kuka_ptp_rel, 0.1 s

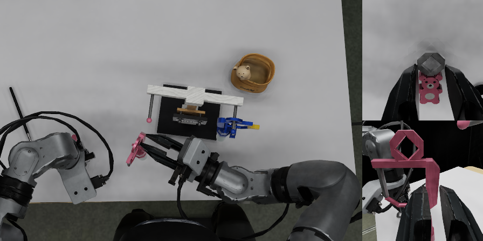R joints -60 -40 110 -5 53 -50 -23, 228 59 180, 45 89 3, 89 -44 -13, 13. L joints -26 61 -27 2 43 -48 -73, 209 213 42, -1 1 -100, -37 93 1, 27. Camera 109 0 1028, 18 0 -98, -1 -100 0

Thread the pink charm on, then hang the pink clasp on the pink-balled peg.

R: PTP_REL {A1 3.29, A2 0.97, A3 -1.89, A4 2.64, A5 -4.44, A6 -1.91, A7 -3.60}
R: GRIP(0.0)
L: PTP_REL {A1 0.83, A2 0.69, A3 1.97, A4 -0.14, A5 -4.66, A6 2.38, A7 -0.58}
L: GRIP(0.0)
